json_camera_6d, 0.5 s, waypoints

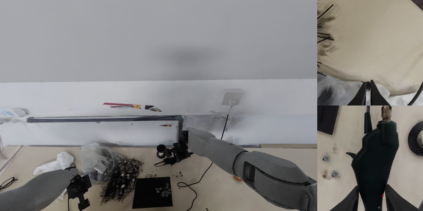R 112 321 947, -23 77 60, -35 -64 68, 34. L -383 442 807, -6 67 74, -84 36 -40, 6. Base. Camera 926, -1 -75 -66
{"right": {"position": [0.112, 0.321, 0.947], "rotation": [-0.908, 0.054, -0.416, -0.352, -0.639, 0.684], "gripper": 0.034}, "left": {"position": [-0.383, 0.442, 0.807], "rotation": [0.535, 0.644, -0.546, -0.842, 0.362, -0.399], "gripper": 0.006}, "base": [0.000, 0.000, 0.000]}

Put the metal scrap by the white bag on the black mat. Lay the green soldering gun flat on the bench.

{"right": {"position": [0.100, 0.319, 0.931], "rotation": [-0.903, 0.046, -0.427, -0.354, -0.643, 0.679], "gripper": 0.030}, "left": {"position": [-0.370, 0.441, 0.802], "rotation": [0.522, 0.645, -0.558, -0.851, 0.354, -0.388], "gripper": 0.001}, "base": [0.000, 0.000, 0.000]}
